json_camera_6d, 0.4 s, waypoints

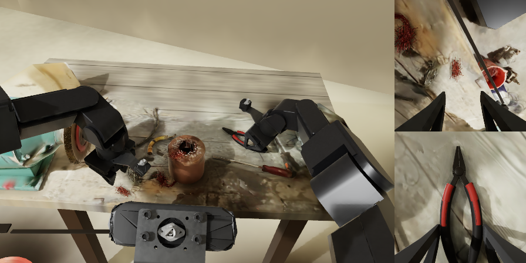R 166 28 969, -36 44 82, 62 -54 56, 53. L -196 106 775, -2 70 71, -52 60 -61, 42. Camera 729, 3 -70 -72
{"right": {"position": [0.166, 0.028, 0.969], "rotation": [-0.693, -0.717, 0.074, 0.622, -0.543, 0.564], "gripper": 0.053}, "left": {"position": [-0.196, 0.106, 0.775], "rotation": [0.854, 0.384, -0.351, -0.520, 0.599, -0.609], "gripper": 0.042}}

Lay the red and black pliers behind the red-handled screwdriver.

{"right": {"position": [0.166, 0.028, 0.970], "rotation": [-0.693, -0.718, 0.071, 0.622, -0.544, 0.563], "gripper": 0.080}, "left": {"position": [-0.196, 0.106, 0.775], "rotation": [0.853, 0.385, -0.352, -0.521, 0.598, -0.609], "gripper": 0.044}}
